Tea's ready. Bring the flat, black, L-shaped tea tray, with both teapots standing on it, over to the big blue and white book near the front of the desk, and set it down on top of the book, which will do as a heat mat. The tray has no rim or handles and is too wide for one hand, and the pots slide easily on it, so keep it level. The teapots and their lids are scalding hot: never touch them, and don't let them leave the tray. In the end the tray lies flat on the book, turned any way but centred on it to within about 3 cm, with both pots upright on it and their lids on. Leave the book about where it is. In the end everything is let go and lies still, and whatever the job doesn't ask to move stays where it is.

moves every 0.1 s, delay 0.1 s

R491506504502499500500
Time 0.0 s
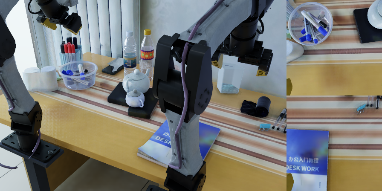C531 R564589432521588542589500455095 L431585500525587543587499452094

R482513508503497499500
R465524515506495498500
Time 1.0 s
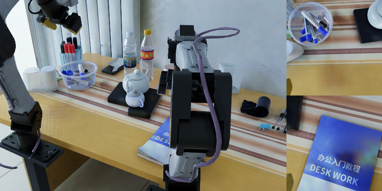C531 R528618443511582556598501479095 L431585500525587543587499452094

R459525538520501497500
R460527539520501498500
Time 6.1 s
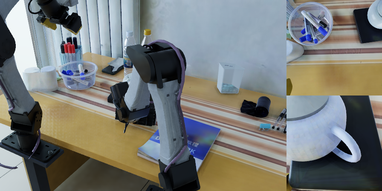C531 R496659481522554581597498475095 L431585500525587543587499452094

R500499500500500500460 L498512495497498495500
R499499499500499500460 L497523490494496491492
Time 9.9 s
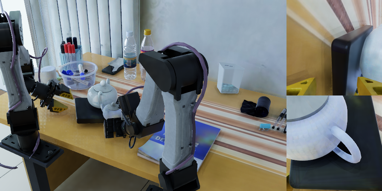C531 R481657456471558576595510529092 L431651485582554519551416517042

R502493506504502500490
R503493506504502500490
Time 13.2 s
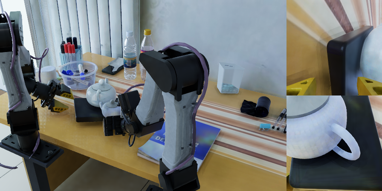C531 R480656458471556577595509529092 L432652486582554520551416516042

L517508512497499499500
L512505511
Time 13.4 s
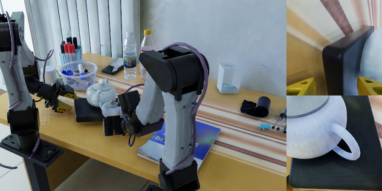C531 R480656458471556577595509529092 L435653487582554518551416517042

L509503509
L505502507
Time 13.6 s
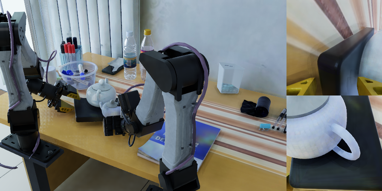C531 R480656458471556577595509529092 L437654488582553518551416518042

L503502505
L502503503
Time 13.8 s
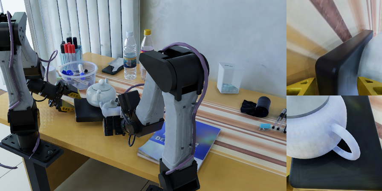C531 R480656458471556577595509529092 L437654489582553519550416519042

L502503501
L502503501
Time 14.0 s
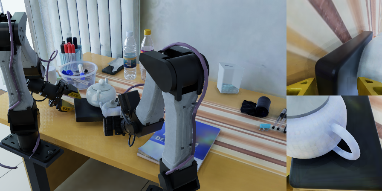C531 R480656458471556577595509529092 L437653490582553520550416520042

L502503500
L502503500
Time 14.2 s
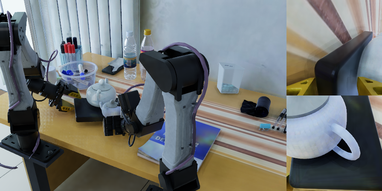C531 R480656458471556577595509529092 L437654490582553520550416519042

L501502500
hold
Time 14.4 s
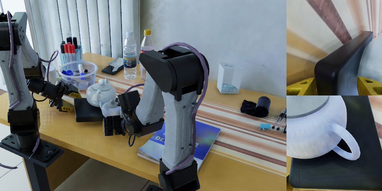C531 R480656458471556577595509529092 L437654490582553519550416519042

hold
hold
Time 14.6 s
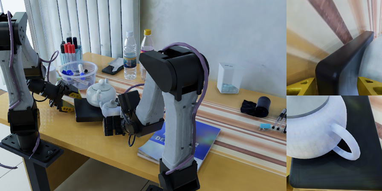C531 R480656458471556577595509529092 L437654490582554519550416519042

hold
L499501500500501500495
L498502499500501500495
L498502500500501500490
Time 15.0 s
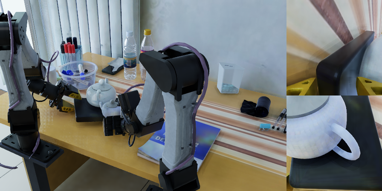C531 R480656458471556577595509529092 L438655490582554518550416520039

L498500501501500500490
L499499501501500500490
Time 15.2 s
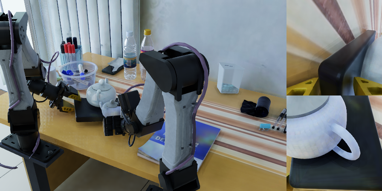C531 R480655458471556577595509529092 L438655489583554518550416520033

L499499501501500500490
L499499500501500500495
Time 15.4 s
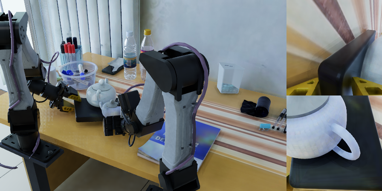C531 R480655458471556577595509529092 L438655489583553518550416520031

L499499501501500500495
R500499500501500499490 L499497500502500499495
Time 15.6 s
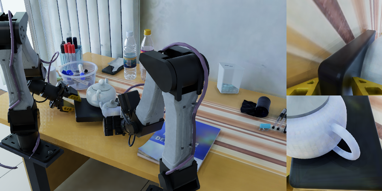C531 R480655458471556577595509529092 L438655489583553518550416520031

R500496500502500498490 L499495500503500498505
R500493500504500497490 L499492500505500497500
R500489500506500495490 L499489500507500495500
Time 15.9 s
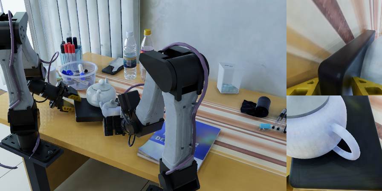C531 R480655458471556577595509529092 L438655489583553518550416519031

R500486500508500493490 L499486500508500494500
R501483501510500491490 L500483501510501492500
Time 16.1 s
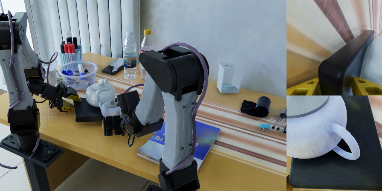C531 R480655457471556578595509529092 L437655489583552519549415519031

R503481502510500490490 L502481502510501492500
R504480504511500489490 L503479504511502491500
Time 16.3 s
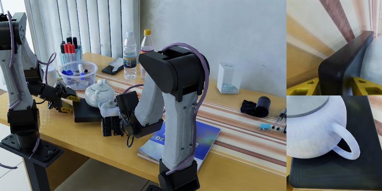C531 R479655457471556578595509529092 L436655488583552520548415519031

R505482505510500490490 L504480505511502492500
R505484506510500490490 L504481506510502493500
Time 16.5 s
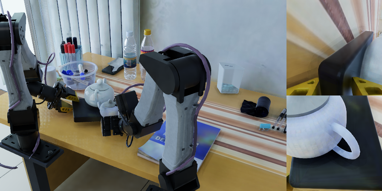C531 R479654456472555579595508529092 L436654488584550521547414519031

R506486506509500491490 L504483505510502494500
R505486506509500491490 L504483505510502494500
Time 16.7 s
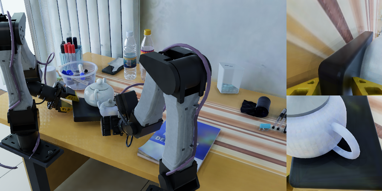C531 R479654456472555579595507529092 L436654488584550521547414518031

R506486506509500491490 L504483505510502494500
R506486506509500491490 L504483505510502494500
R506488506508500491490 L505485505509502494500
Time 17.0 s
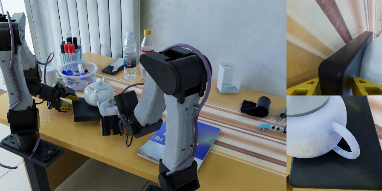C531 R479653456472554580595507529092 L436653488584549522546413517031

R505491505507500492490 L504488504507502495500
R504495504505500493490 L503493503505502497500
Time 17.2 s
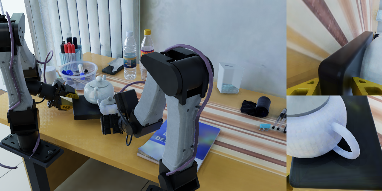C531 R479651457473552581596503529092 L437651489586546523544411514031

R503498502503499495490 L502496501503502498500
R503500501502499496490 L502498500
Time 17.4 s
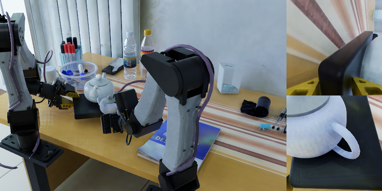C531 R479650458474550583596501529092 L437650489587544524543410512030

R502501500500499497490
R502503500
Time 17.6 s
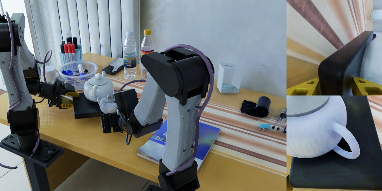C531 R480650458475549583596499529092 L437650490587543524542410511030

R501503499
R500503499
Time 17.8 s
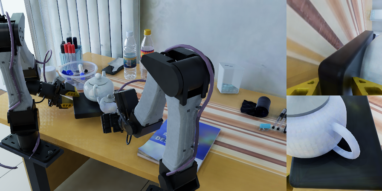C531 R480649458475549583596499530092 L437650490587543524541410510030

R500503499
R500503499
R500503499
R500503499
R502503499 L501501501500500501500
R503503498 L503501502501500501500
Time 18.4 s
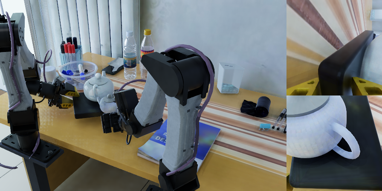C531 R480649458475549584596499530092 L437650490587543524541410510030

R508503498 L508500503502500502500
R513504497 L512500504504500502500
